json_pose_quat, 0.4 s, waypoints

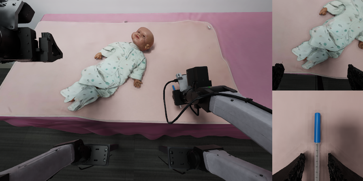R 269 -189 17, 36 8 -93, 21 -98 -1, 37. L 274 279 304, 47 1 -88, 4 -100 0, 94. Camera 57 2 552, 41 3 -91, 3 -100 -2
{"right": {"position": [0.269, -0.189, 0.017], "rotation": [0.023, -0.977, -0.104, -0.186], "gripper": 0.037}, "left": {"position": [0.274, 0.279, 0.304], "rotation": [0.002, -0.971, -0.019, -0.240], "gripper": 0.094}}

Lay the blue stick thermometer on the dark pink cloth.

{"right": {"position": [0.271, -0.190, 0.013], "rotation": [0.022, -0.977, -0.102, -0.187], "gripper": 0.036}}
